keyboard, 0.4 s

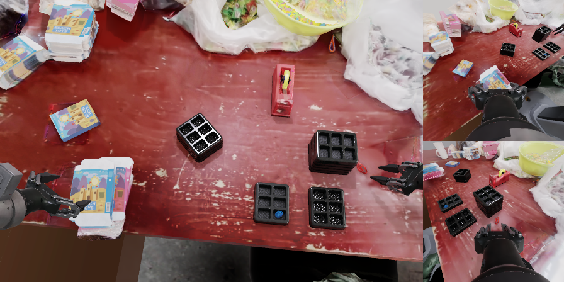R 453 962 378, -47 76 45, 70 1 72, 37. L -320 844 293, 33 82 47, 81 1 -58, 102. Camera 1010, 0 90 44, 100 0 0

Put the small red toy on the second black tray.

R> d1 w1
